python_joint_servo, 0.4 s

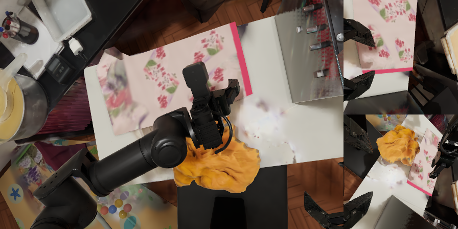R joints 72 -56 -29 -159 -46 52 0, 157 -209 269, 29 39 -87, 67 -73 -10, 95. L joints -23 28 -63 -104 91 9 71, 391 22 153, 48 -6 -88, 21 -96 18, 66. Camera 302 -14 884, 0 24 -97, -1 -97 -24
right.servo_j([1.256, -0.984, -0.505, -2.775, -0.806, 0.900, 0.006])
right.gripper.move(0.095)
left.servo_j([-0.395, 0.489, -1.104, -1.809, 1.583, 0.150, 1.243])
left.gripper.move(0.066)

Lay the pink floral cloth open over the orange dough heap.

right.servo_j([1.259, -0.986, -0.506, -2.774, -0.809, 0.897, 0.003])
left.servo_j([-0.376, 0.574, -1.082, -1.882, 1.611, 0.158, 1.232])
left.gripper.move(0.067)
